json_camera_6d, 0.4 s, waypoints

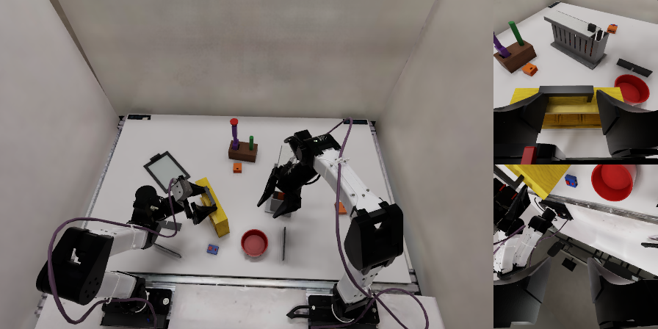R 63 121 819, -61 60 52, 76 62 19, 51. L -122 103 920, 89 -34 31, 46 74 -50, 72. Camera 968, -1 -56 -83
{"right": {"position": [0.063, 0.121, 0.819], "rotation": [0.205, -0.514, 0.833, 0.764, 0.616, 0.192], "gripper": 0.051}, "left": {"position": [-0.122, 0.103, 0.920], "rotation": [0.061, -0.585, -0.809, 0.459, 0.736, -0.498], "gripper": 0.072}}

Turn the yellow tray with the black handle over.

{"right": {"position": [0.063, 0.121, 0.819], "rotation": [0.205, -0.512, 0.834, 0.764, 0.617, 0.190], "gripper": 0.050}, "left": {"position": [-0.123, 0.082, 0.894], "rotation": [0.069, -0.644, -0.762, 0.476, 0.693, -0.542], "gripper": 0.031}}
